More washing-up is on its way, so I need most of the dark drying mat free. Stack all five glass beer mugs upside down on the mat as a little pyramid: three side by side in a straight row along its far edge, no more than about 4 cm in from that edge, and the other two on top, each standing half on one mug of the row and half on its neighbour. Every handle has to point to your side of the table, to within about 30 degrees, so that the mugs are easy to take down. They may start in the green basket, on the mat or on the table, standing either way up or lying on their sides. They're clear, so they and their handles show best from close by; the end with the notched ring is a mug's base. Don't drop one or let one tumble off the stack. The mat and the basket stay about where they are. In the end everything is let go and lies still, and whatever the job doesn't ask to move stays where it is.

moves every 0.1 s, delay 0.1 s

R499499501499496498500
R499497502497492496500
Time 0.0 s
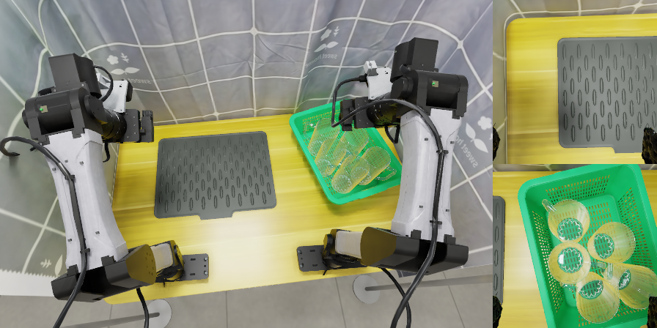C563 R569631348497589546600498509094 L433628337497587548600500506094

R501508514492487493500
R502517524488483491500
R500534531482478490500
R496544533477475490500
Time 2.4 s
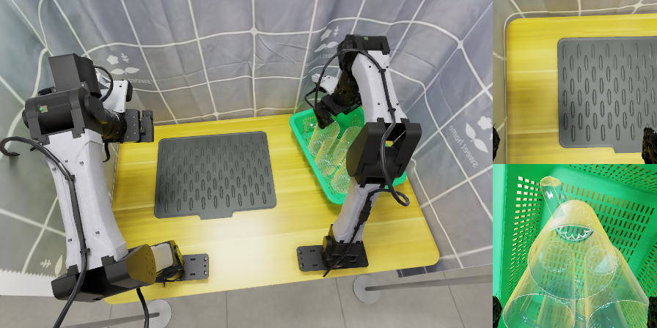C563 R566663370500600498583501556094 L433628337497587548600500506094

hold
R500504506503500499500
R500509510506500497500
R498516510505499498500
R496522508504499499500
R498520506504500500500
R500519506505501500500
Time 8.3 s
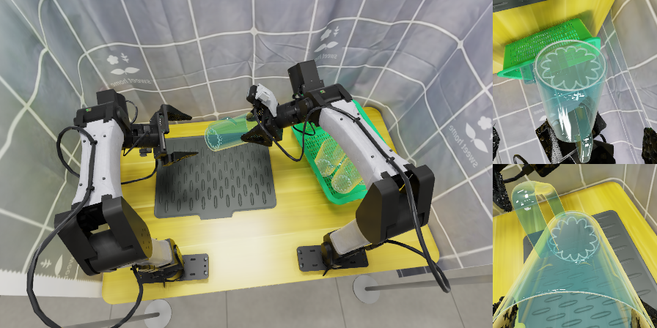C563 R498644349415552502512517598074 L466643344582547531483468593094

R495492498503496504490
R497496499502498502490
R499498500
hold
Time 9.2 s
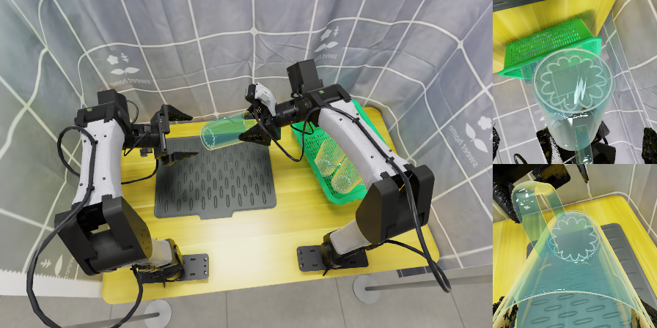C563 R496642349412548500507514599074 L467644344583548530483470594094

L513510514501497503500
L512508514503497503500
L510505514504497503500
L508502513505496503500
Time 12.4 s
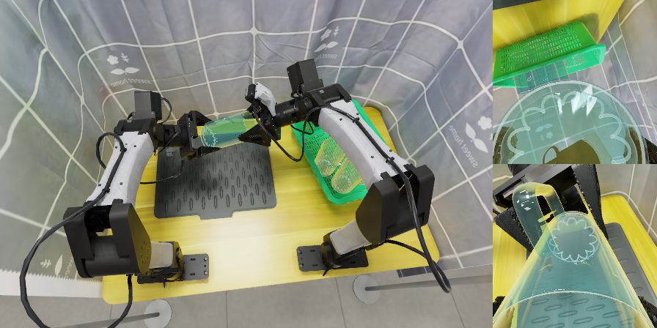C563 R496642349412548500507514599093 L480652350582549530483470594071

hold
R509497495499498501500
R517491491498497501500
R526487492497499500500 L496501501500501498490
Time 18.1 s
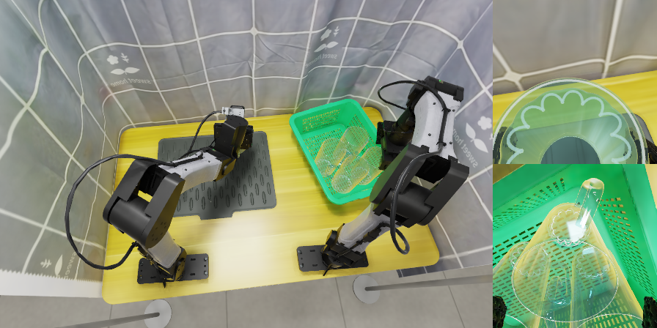C563 R598670343497600498487498401088 L491679376507552585600500492071

R504519508504499498500 L500499505
R503516506503499498500 L500498504
R502515505503499499500 L500498504
R502511505503499499500 L499498504
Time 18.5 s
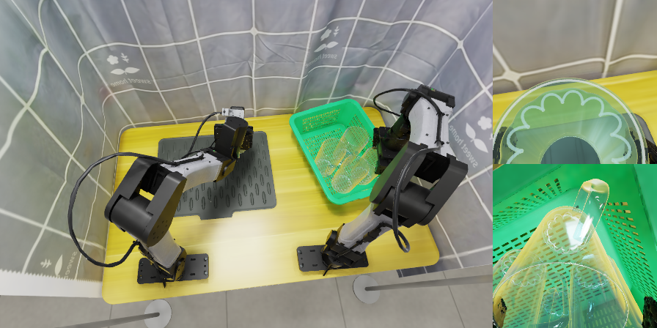C563 R597676343497600497487497401088 L491679377507551586600499492071

R503506506503499499500 L499498504
R503502507503499498500 L499498503
R503501507503499498500 L499498502
R503501507503499499500 L498498502
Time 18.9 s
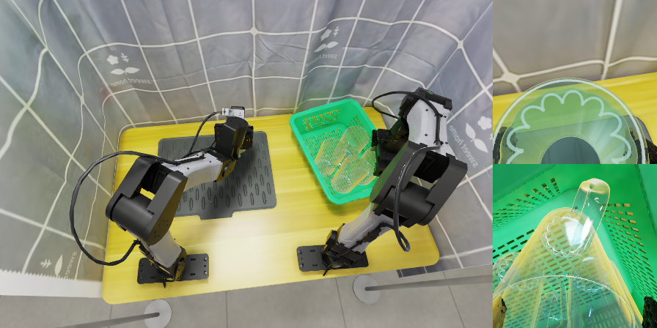C563 R597678342497600497487497401088 L492679377508550586600499492071

R504501506503499499500 L498499501
R503501505503499499500 L498500501
R502501504
R500501502
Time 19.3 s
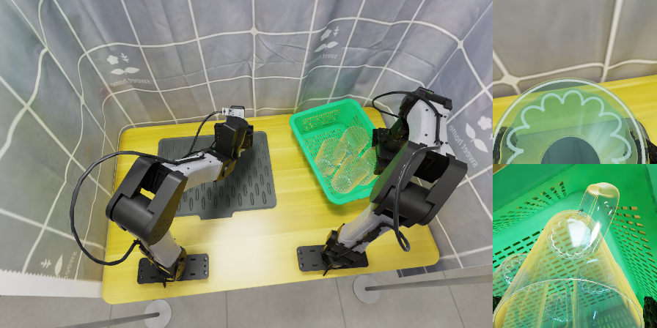C563 R598678344498600499487499401088 L492679378507549587600499492071

hold
hold
hold
hold
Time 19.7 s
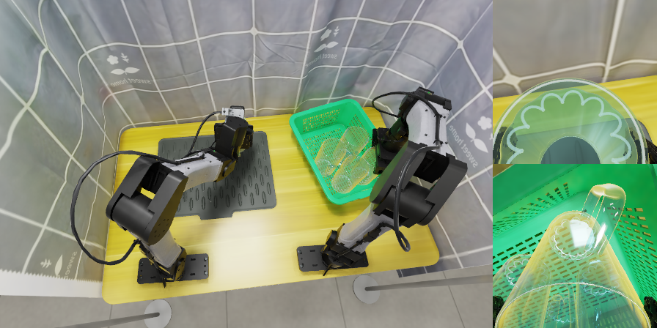C563 R598678344498600500487500401088 L491679378507549587600499493071

hold
R500500500500499500472 L500500500499501500518
R500500500500499500472 L500501500499501500518
R500501500500500500486 L501501500499501500514
R500501500500500500488 L501501499
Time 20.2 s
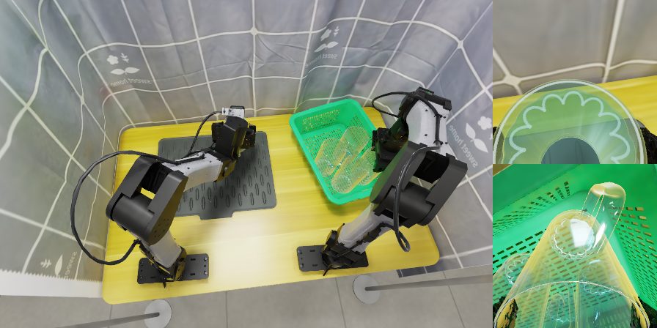C563 R598678344498600500487500401074 L491679378507549587600499492088

R500490497499500500487 L499500491498500500500
R500480495498500499487 L497498484498499501500
R504470494500499497490 L495494477497498501500
R508461494502498494490 L494488472498498501500
R509454492504497491490 L498487465495500496500
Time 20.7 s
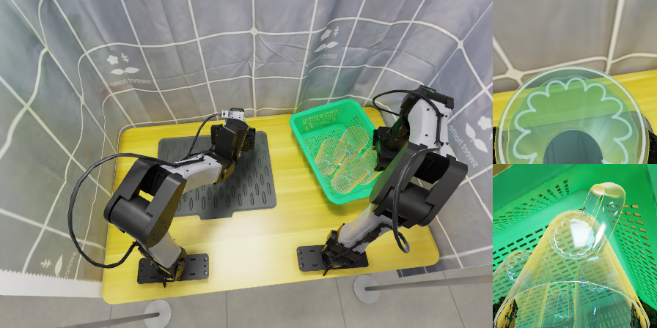C563 R598675344498600501488501401074 L491679375506550586600500492089

R509451490505496488490 L500492459491501492500
R507447489508493485490 L498490457482498480500
R506443489510490483490 L499485458475496468500
R500436491515482480490 L493482462466492457500
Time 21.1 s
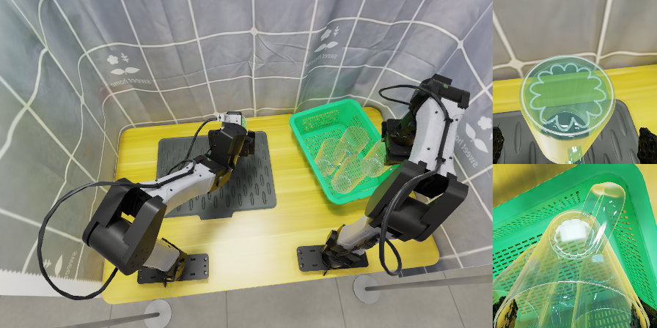C563 R599662342507599511493511401074 L491672366512553584599489493089

R495430494520475477490 L489479466460489452500
R482427500524463473490 L485485466452486451500
R470425508527454471490 L486494459446487452500
R458436521527445471490 L487497452442488453505
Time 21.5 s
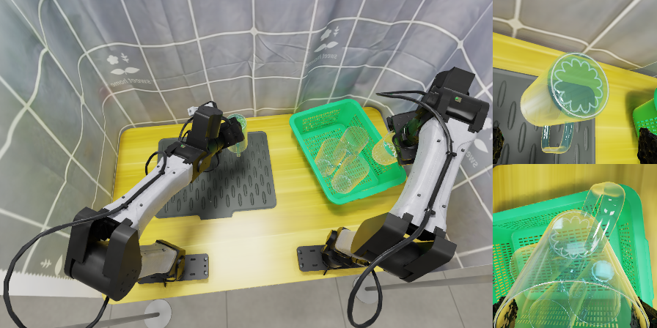C563 R595642337521591535522530407074 L484664362527566570585449515089

R453448531525441472490 L487495446440488453505
R447464541522438473490 L490490445440488452500
R443471547522437475490 L492485444439488450500
R437479551522437477490 L492476449444488448500
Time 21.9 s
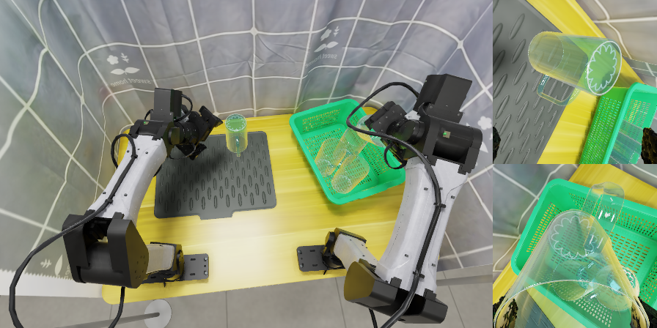C563 R577630341507576564580535450074 L473660354552574542547434559093

R433481551524437479490 L491466455449488446500
R427483547526437481490 L492469466458487451500
R424485542528438483490 L493474476464486456500
R420490536529438486490 L502482481473490466500
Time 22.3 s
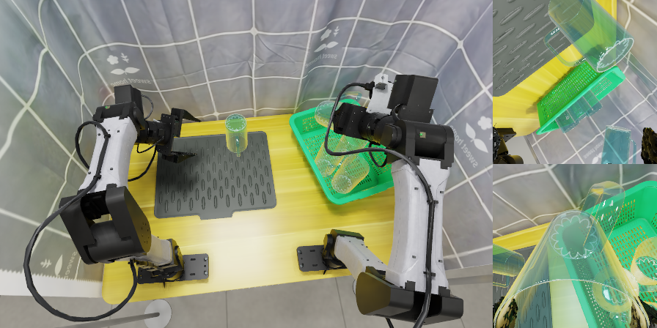C563 R556631349475568569596524512074 L464655350575560529509448585093

R418494531528439489490 L508486485479493475500
R416498523529440493490 L512485487485497482500
R414500516530440496490 L512487487488498485500
R414504505530441500490 L511489487488499487500
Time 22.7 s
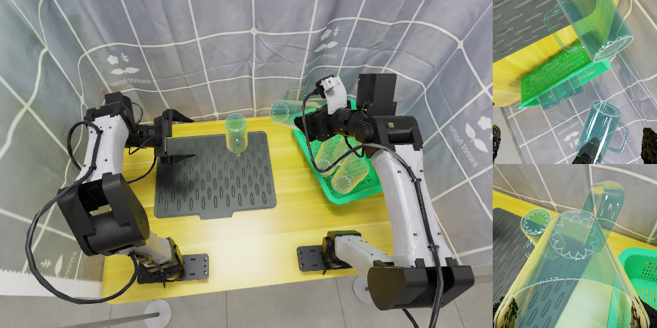C563 R532637353442562554574511567074 L463654349580552528499454589093

R414506498530441504490 L510490487489499488500
R423510492525448506490 L510491487489499489500
R432514488521455508490 L509491487489499489500
R449511489515467508490 L508492488490499491500
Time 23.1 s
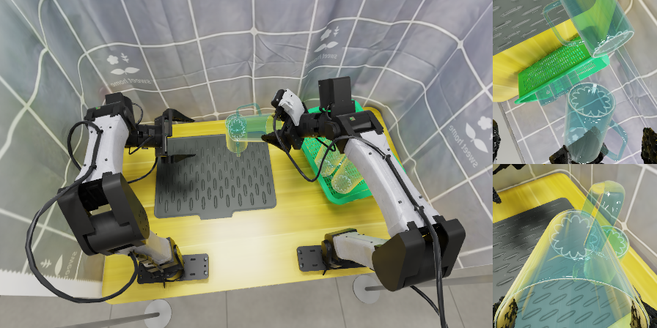C563 R512645349422555529535500594074 L464654349582550528497455589093

R462508492510476508490 L506494489491499493500
R476498499508485507490 L505496491493500495500
R483493503507490507490 L503498494495500497500
R487492503506493506490 L501499496497500499500
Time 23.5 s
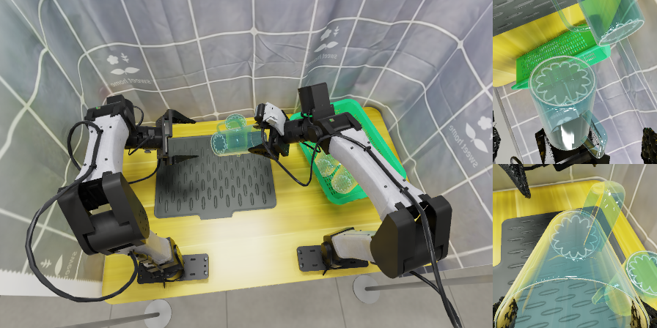C563 R503650345416552515515496599074 L466652347585546525494461592093

R489492503504494506490
R489494503503495505490
R489494503503495505490
R491494503503496504490
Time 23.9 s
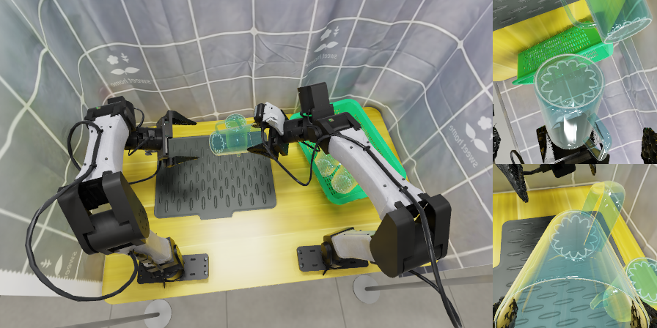C563 R502649346414550514512494599074 L466652346586546524493464593093

R494495503502497503490
R497495502502499502490
R498496502
R499496501
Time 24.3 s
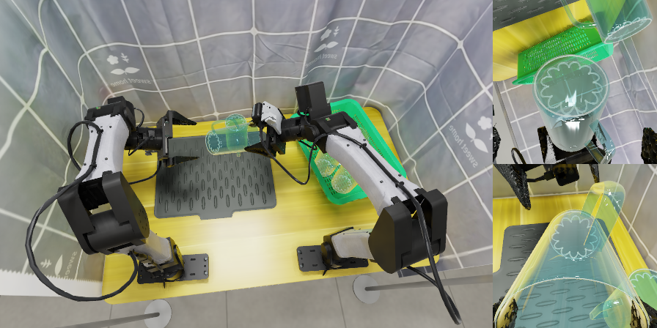C563 R500648346413547512510492599074 L466652346586546524493464593093

R500498501
hold
hold
hold
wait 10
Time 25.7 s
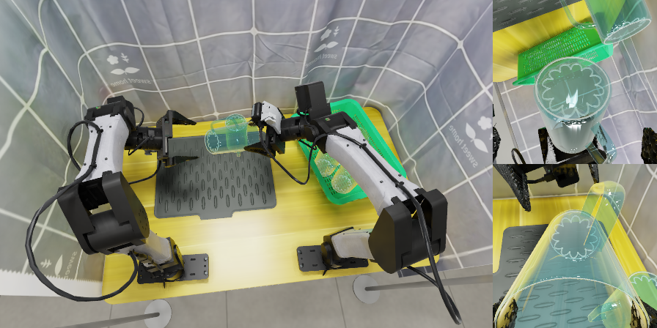C563 R500648346412547512509491599074 L466652346585546524494464593093

hold
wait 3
L505500506503499500500
L509500510505498499500
L512503509506498499500
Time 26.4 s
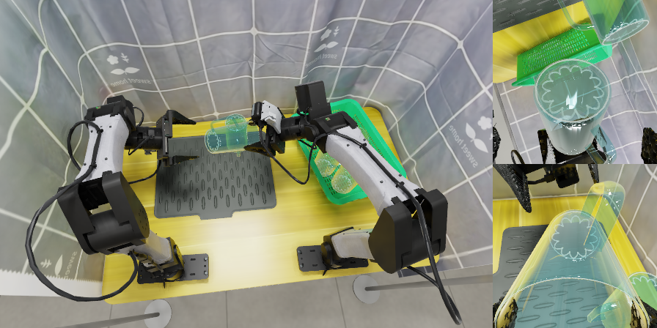C563 R500648346412547512510491599074 L466652347585546525493463593093

L515505504505498499500
L514506501504498500500
L513505502504498500500
L512507503503498501500
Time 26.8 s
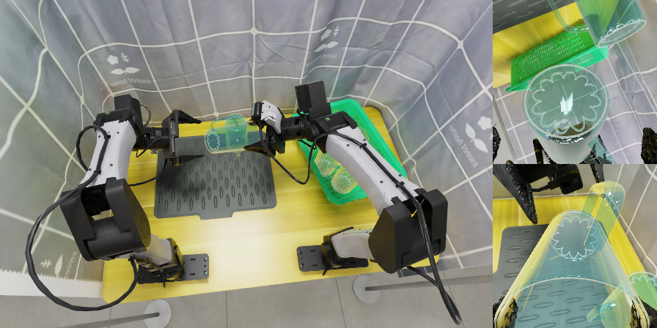C563 R500648347413547513510491599074 L470654348584546528492460591093

L513509503
L514509503
L514508504
L513507504
